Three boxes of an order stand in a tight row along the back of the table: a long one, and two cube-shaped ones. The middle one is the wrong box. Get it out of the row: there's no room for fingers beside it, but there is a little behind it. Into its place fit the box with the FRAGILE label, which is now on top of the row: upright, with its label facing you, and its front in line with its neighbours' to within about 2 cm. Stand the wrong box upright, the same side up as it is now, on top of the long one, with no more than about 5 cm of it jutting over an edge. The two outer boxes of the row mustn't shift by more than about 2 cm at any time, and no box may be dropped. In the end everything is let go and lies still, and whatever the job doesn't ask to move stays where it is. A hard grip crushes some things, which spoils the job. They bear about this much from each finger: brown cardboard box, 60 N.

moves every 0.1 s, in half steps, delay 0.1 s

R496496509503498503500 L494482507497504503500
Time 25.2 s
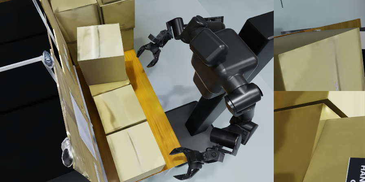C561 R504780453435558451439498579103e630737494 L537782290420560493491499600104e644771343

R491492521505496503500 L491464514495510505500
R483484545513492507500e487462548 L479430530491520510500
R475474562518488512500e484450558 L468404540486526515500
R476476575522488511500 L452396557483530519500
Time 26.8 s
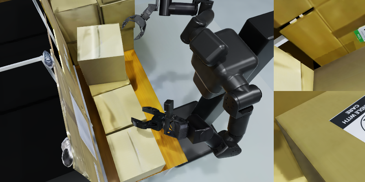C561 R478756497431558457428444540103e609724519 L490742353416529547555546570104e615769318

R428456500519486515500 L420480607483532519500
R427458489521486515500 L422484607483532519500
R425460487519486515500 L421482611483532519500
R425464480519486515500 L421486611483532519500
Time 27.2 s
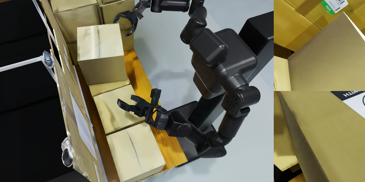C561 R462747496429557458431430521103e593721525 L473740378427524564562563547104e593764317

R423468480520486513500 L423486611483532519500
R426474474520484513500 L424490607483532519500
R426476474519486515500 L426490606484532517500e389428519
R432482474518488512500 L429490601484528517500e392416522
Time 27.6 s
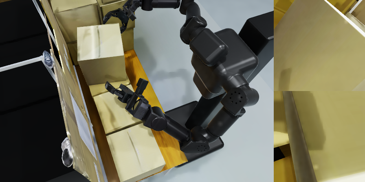C561 R447741492427556460438422504103e578716528 L458739401441523577562574525104e573755323

R435484472516488510500 L433488595484526517500
R451488480513490507500 L450490575489520512500
R466492486509494506500 L463490551492514508500
R482498496 L480492522497506505500e468456505
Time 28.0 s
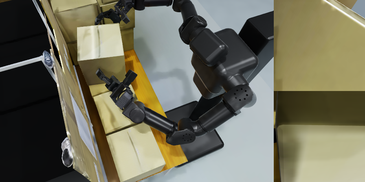C561 R436739488427555460443418492103e568712528 L449738416451525584557581509104e557743328

R497500497 L490494506e488476491
L497502495
hold
hold
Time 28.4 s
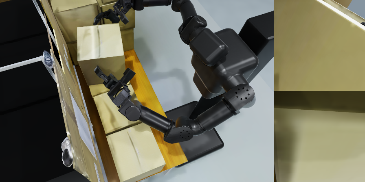C561 R436739488427555460443418492103e567712528 L448737417451525584557582509104e554739329

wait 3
R499500494 L499500506
R501500486 L496500516
R505500470 L497500530
R505502460 L496498542e484474509
R506502466 L498498536e484470500
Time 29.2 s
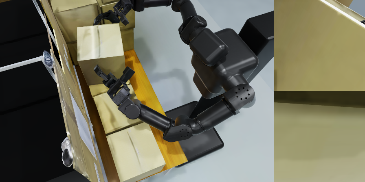C561 R436738484426555460443418492103e567712528 L447738420451524584557582510104e554738330

R504502474 L496500524
R505496479 L499494514
R509490479 L507486516
R511472480 L512468517e493476488
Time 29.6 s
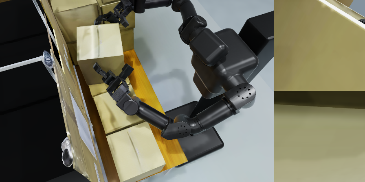C561 R437738481426555462443418493103e567712528 L445738423450526583557581509105e551733329

R513456478 L516452518e490470481
R510456474500494502500 L513450515
R510468476500494502500 L512460517
R508484475498494501500 L512476517
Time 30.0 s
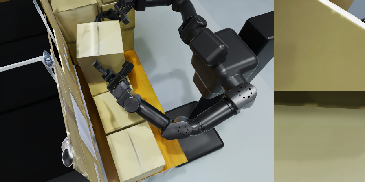C561 R438732482426556462443418493103e568712528 L446732424450526582557581509105e551730327

R506490473498494501500 L512482519e496488499
R506494473500494500500 L512486519e496490499
R507494471500492500500 L510486519
R507494471500492502500 L512486519
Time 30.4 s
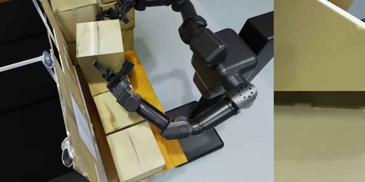C561 R438731482426556463442419493103e568712528 L446731424450526582557581509105e550729326

R506494473500492502500 L512486519
R506494473500492502500 L512486519
R506494473500492502500 L512488519
R506494473498492501500 L512488519
R506494473498492500500 L512488519
R506496473500492500500 L512486519
R506494473500492502500 L512486519
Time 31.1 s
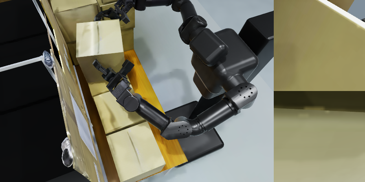C561 R438731482426556462442418493103e568712528 L446731424450526582557581509105e550729326

R506494473500494502500 L512486519
R510494455498490501500 L520486503502502500500
R515494436496486501500 L526486486500500500500
R528494400494480499500 L540488450500496502500
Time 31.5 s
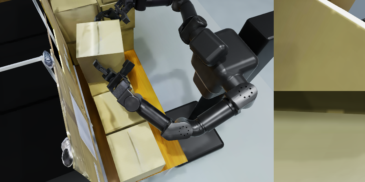C561 R439731479426555461443418493103e567712528 L447731421448527581557581509105e553730321

R536492373492474498500 L549488423498492501500
R540492357490472500500 L556490408498490500500
R542494356490472500500 L558488409498490500500
R546494355492472500500 L559490407498490500500
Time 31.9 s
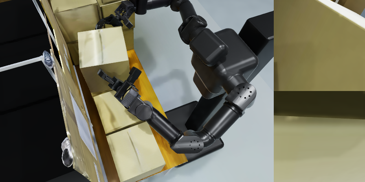C561 R443731460432553450443418491103e565711528 L454730403442530576557581511105e562732308

R548492355492472498500 L559490407498490501500
R550494356490470498500 L557492406496490501500
R550494356490470498500 L557492406496490499500
R552494358490472498500 L558492409496490499500e582504449
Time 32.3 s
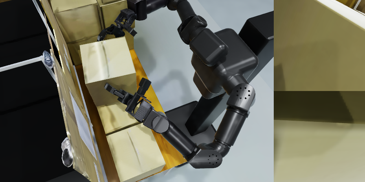C561 R450730434441550436443418488104e556707526 L465729378434534567556582514105e579731292

R554492357490472498500 L557494406496490499500e584504456
R556494359492472498500 L556498408498490500500
R557494359492472498500 L554498408498490500500
R557496361492474498500 L550498409496492499500
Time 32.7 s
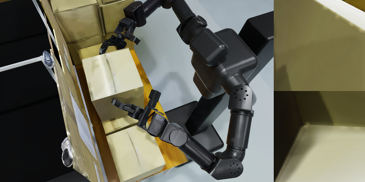C561 R455729412450547427444418486104e546701523 L473728358428536559555582517105e593730283

R557500363492474498500 L548500409496494499500
R557502361492476498500 L546502408496494499500
R557502363493478496500 L542504407496494499500e573474484
R556500365493478496500 L540504407496494499500e568474489
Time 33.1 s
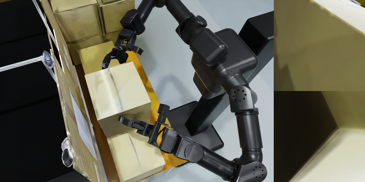C561 R462729385461542419445418484104e531693512 L481728332423540550554582518105e612721276

R556498367492478498500 L540506409499494498500
R556498365492478498500 L540506409497494497500
R558496366490478498500 L540504407497492497500
R558494366490478498500 L538502406496492499500
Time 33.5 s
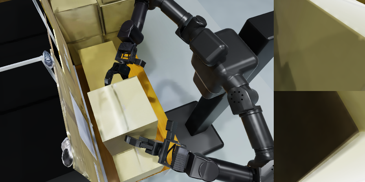C561 R468730362469539413445418482104e518688497 L488729309420543543554582519105e624713274

R558494366490478498500 L538502406496494499500
R557494370490478498500 L535504410498494500500
R558496374490480498500 L535504414498494500500
R550506399493484496500 L525514438499498498500
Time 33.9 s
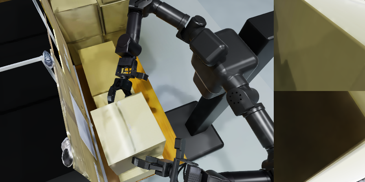C561 R474731339478535409446418481104e508687481 L495730286418545535554582520105e631705274

R543514422495486497500 L516524459
R531520454496490499500 L506526491
R527522473496494499500 L502528511
R522516485 L499520522
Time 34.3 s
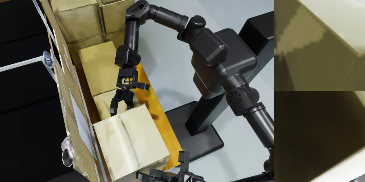C561 R477735330482533407447418481104e505690472 L497735277418546533554582520105e632704274

R521514489 L500516527
R521510490 L501510529504506501500
R519510490 L501508531504506501500
R519508490 L503508531502506500500
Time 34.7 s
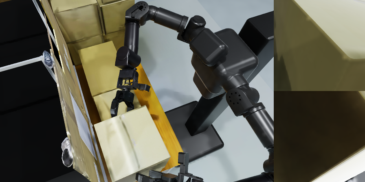C561 R477736329482532407447417482104e505691471 L497736276417546532553582521105e632705274

R518508492 L502506533502506500500
R518508492 L502506533504508501500
R518506492 L501504533504508499500
R518506492 L501504533504508499500
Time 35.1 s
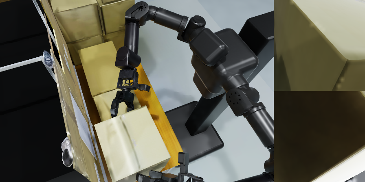C561 R477736329482532407447418482104e505691471 L497737276417546532553582521105e632704274

R518506494 L500502535504508501500
R518506494 L501502533504508501500
R518506492 L501502533504508501500
R513506505 L505502522504508501500
R508506518 L510502509504508501500
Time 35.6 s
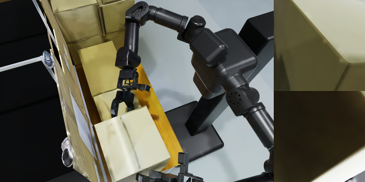C561 R478736330483532407447418481104e505691472 L498737277417546533554582520105e632704274

R494510536499504494500 L532512495504506499500
R478514550498512489500 L553520477503502495500
R463520551498526481500 L589536488505500487500
R460528546496538472500 L613544508508500483500
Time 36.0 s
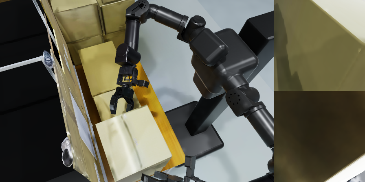C561 R474738337479533408441421486103e506692477 L505738276419545537555581521104e635699275

R466528539495540470500 L630560522507502479500
R464530539495542470500 L633562529507502479500
R460530538495542470500 L623564543507502479500
R463530536495542470500 L616566558509502479500
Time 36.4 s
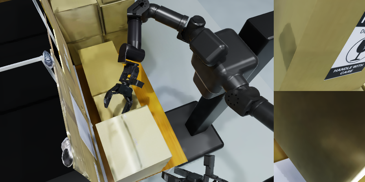C561 R464744347457537418423438513103e507695481 L532749282426553541565572525104e644680281

R459532534495542470500 L588568582511502480500
R459534527495542470500 L566570597508502481500
R454538522495542470500 L534570617510504482500
R455540518494542472500 L516570625512504482500e481498494
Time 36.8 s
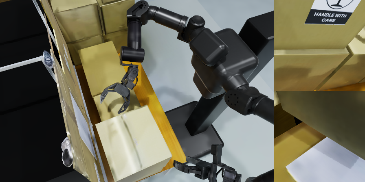C561 R455751354442546433419457541103e506698478 L546764300434560545574561529104e646673284

R453544516495544470500 L498566631512506484500e474516481
R455548510493544470500 L491566635512506482500
R453546508493544470500 L482562638514506483500
R455548506495542470500 L480558639514506483500
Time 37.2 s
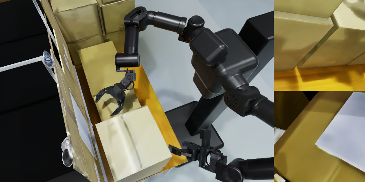C561 R447759357435555449428474564103e504702471 L544776321441564549580551531104e642678281

R454544504495542470500 L477554634514504485500
R454546504495542470500 L477548632513504487500
R454544504494542472500 L483534601512504493500
R456544502494542474500 L487516573511504496500
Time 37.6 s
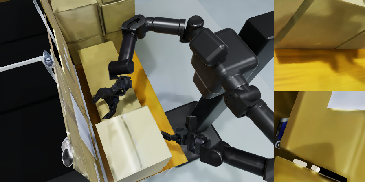C561 R438769359435569467447491584103e503706460 L540788344449567554586539532104e637697276

R469534501495532478500 L494510534
R477526501497522485500 L498500518
R487512503499512494500 L501500506
R496506499 L501500504
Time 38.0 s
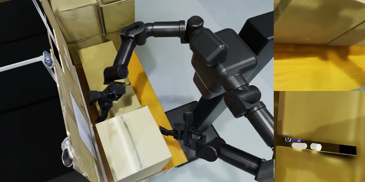C561 R432775359439576478465499594103e503709451 L539790351451566557587537533104e636705275

L501498504
hold
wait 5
R500512502 L500500502
R500522502 L498502501
